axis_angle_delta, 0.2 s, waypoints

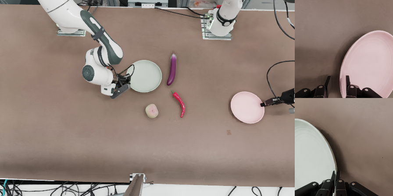R 437 -91 28, -24 41 -88, 41 -77 -48, 5. L 564 726 33, 5 -45 -89, 14 -88 45, 31. Camera 873 32 1037, -32 0 -95, -2 100 0

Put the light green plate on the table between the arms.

right position: 0.0 0.1 -0.3; rotation: 0.52 -0.45 0.73 1.3; gripper: 2.8
left position: 0.2 -1.0 -0.9; rotation: 0.47 -0.83 0.31 1.2; gripper: 3.0
